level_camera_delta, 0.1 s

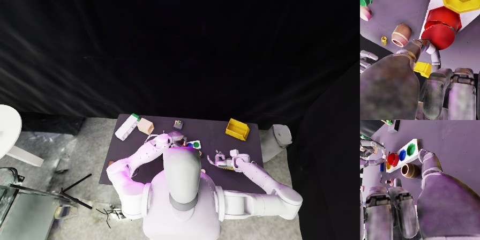R 218 1231 437, -49 26 83, 86 2 50, 61, tips -52 -61 200, -50 -135 201, -25 -78 97, -4 -80 91, 14 -84 82. L 16 1285 526, 42 89 -17, 36 1 93, 12, tips -39 91 189, -40 113 191, -22 83 95, -3 85 90, 15 90 78. Camera 1357, -1 87 50, 100 1 0

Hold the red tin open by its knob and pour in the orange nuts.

R500500500500500500503t500499500i500501500l500500500 L503502499501500504494t500500500i500500500
